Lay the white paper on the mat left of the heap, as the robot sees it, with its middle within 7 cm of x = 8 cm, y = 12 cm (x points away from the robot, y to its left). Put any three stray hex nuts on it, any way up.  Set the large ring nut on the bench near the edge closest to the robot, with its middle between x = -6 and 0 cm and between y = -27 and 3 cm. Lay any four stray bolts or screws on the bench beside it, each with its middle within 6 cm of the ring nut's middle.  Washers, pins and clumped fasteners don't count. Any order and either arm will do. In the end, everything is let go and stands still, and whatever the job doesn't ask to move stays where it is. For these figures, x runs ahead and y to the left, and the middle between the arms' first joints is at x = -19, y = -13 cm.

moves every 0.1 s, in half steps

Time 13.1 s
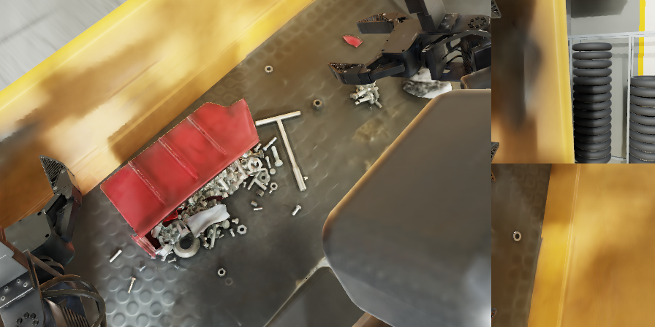C566 R543662378432557546555498584103e618652280 L421631303447528580583498555103e494659203

R497504482506486494489
R493510465512474488489
R494518455511468486490
R495520450511466486495e576456494
R495520453514468485500e576450501
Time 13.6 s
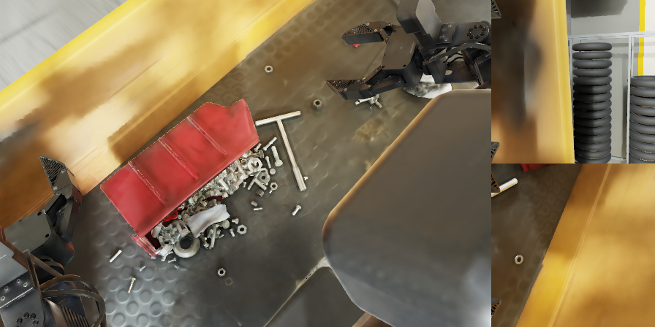C566 R540663369427559535532484593092e629646278 L421631303447528580583498555103e494659203

R502522454513468482500
R496522451512466484500
R495520453514466485500
R494520452512468484500
R494520452512468484500
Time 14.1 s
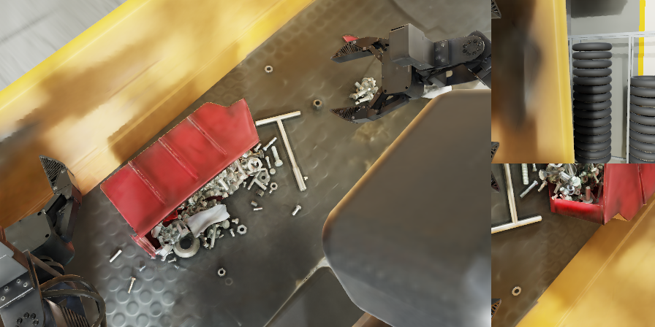C566 R538667357427565522501469595092e642636281 L421631303447528580583498555103e494659203

R489516452514466485500
R491516453514466485500
R488516453513466487500
R487516455511466486500
R485516454512466484500
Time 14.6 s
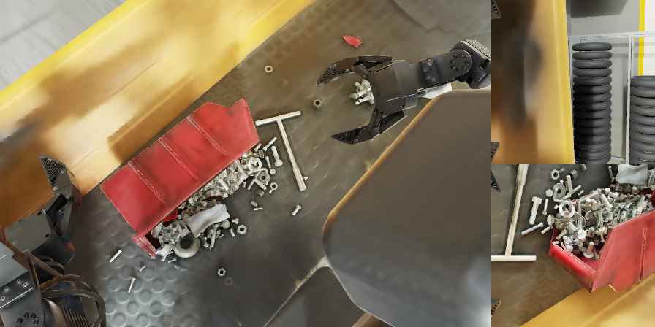C566 R535670346431572508468460586092e648628290 L421631303447528580583498555103e494659203

R483512455514466485500
R479510453514464488500
R477508456514464488500
R476508458514466485500
R473506459515466486500
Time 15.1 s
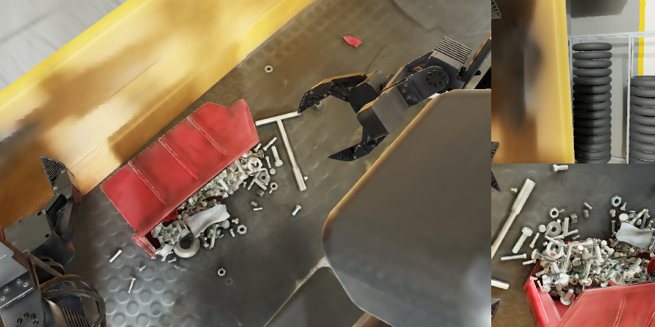C566 R530673336440580499439456567092e649623306 L421631303447528580583498555103e494659203

R472504458514464488500
R471506459514464488500
R469504463514466488500e459498580
R469502463514466488500e449508574
R465500465516466489500
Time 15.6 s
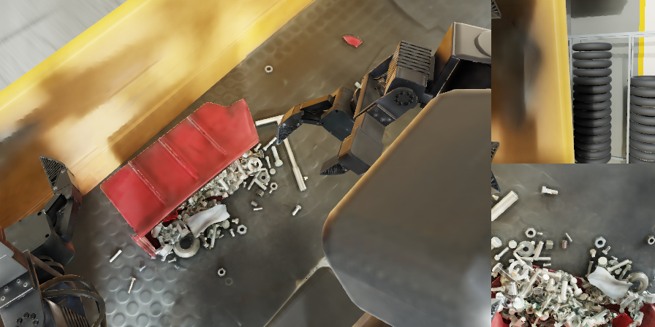C566 R524675325453588492418459539092e640623325 L421631303447528580583498555103e494659203

R465502470516466489500
R460500469514464488500
R456498472514466488500
R453496474515466490500
R454498472515466490500
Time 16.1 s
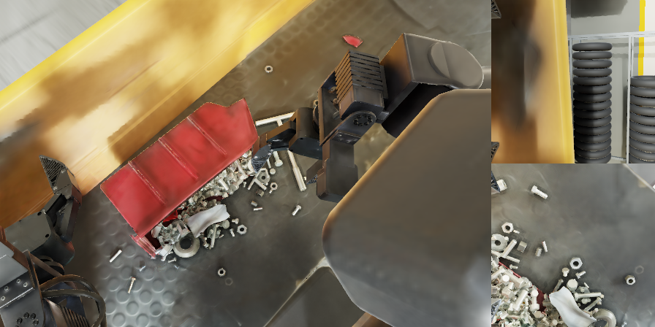C566 R516677318467594492406468506092e620632335 L421631303447528580583498555103e494659203

R454498475515466490500
R455498473513466489500
R455498478514466488500e404500536
R453498477514466488500e403488542
R457498479516466489500
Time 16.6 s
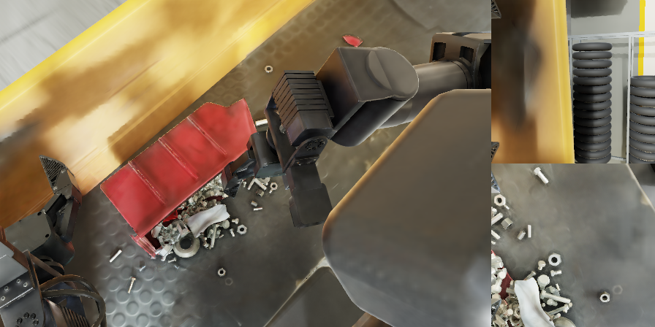C566 R506677311481598496406480474092e597635341 L421631303447528580583498555103e494659203

R456498476516466489500
R457500474514466488500e404474524
R456500476514466488500e403456531
R460498485516468489500
R465498484512474491500
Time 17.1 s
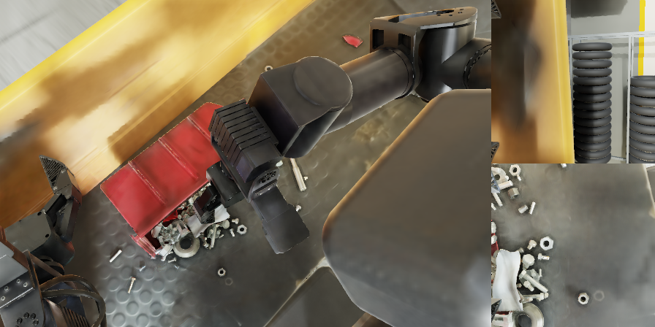C566 R497678305492600503416495446092e574630346 L421631303447528580583498555103e494659203

R473498486510480492500e436458513
R478500489508488495500e454460515
R480498495504496500500
R487500495
R490500494e479470511
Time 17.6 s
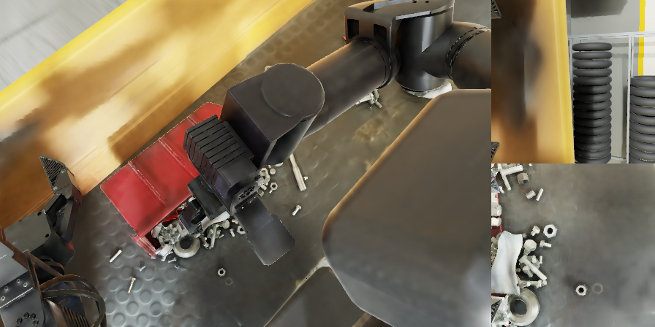C566 R492678302494600506420499440092e565623347 L421631303447528580583498555103e494659203

R489502491e477460515
R488498500
R490500497
R493500496e482470508
R498500496e485470510
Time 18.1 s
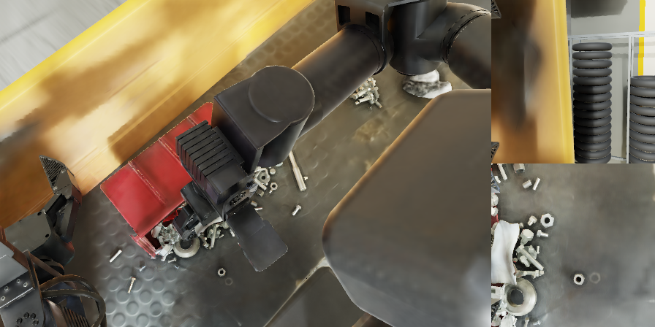C566 R490678300494600506420499440092e561617349 L421631303447528580583498555103e494659203

R497498505
hold
hold
hold
R497516498501496498500
R493534496
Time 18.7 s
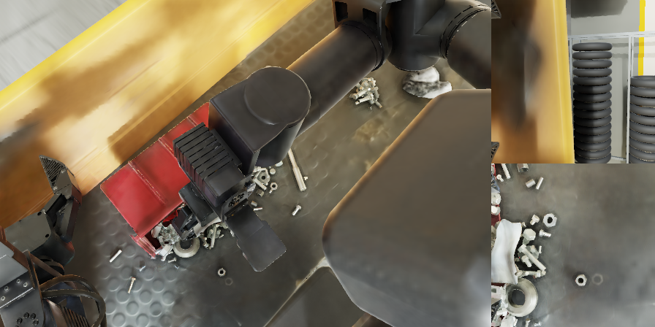C566 R489680300494600507421500439092e559615350 L421631303447528580583498555103e494659203

R492552498501494498500
R495564497501492498500e487490499
R498560499e488488500
R501550505
R501536505
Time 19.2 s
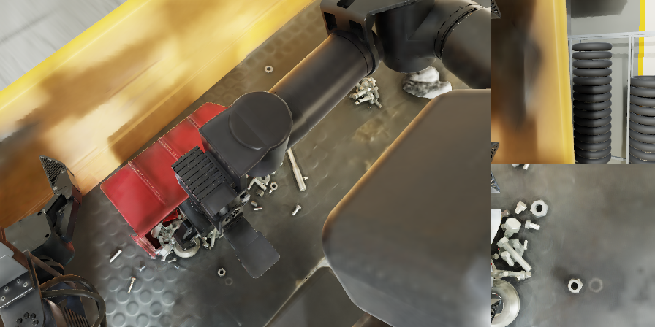C566 R488693300495600507423500436092e557616349 L421631303447528580583498555103e494659203

R504528500
R500514500500500500477
R501506498500500500477
R500502500500500500481
R500502500500500500492e498492503
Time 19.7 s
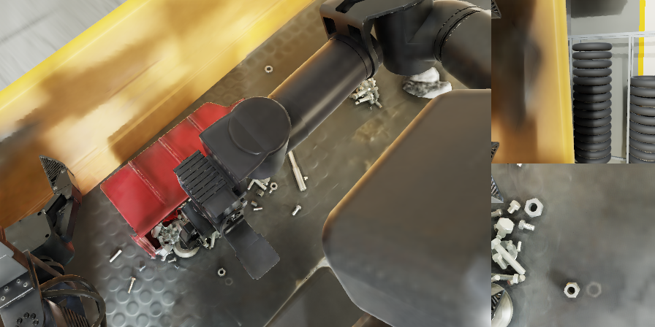C566 R488695300495600507423500436078e557616348 L421631303447528580583498555103e494659203

R500502500500500500492
R500502500500500500492
R501484498
R503468495
R506450490
